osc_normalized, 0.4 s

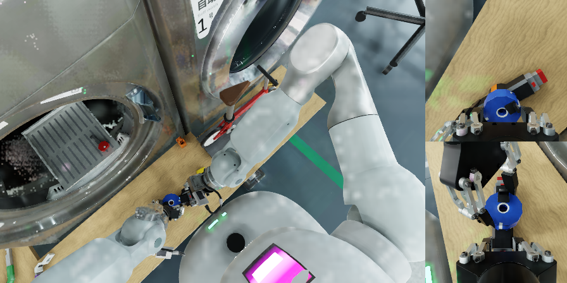R 329 36 260, 16 47 -87, 95 -31 0, 36. L 344 79 290, 19 -23 -95, 80 60 1, 62. Camera 203 13 1180, 23 -20 -95, -66 -75 0

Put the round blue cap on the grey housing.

[-0.004, 0.001, 0.000, 0.000, 0.000, 0.000, -0.01, 0.005, 0.002, -0.003, -0.003, -0.002, -0.009, -0.52]
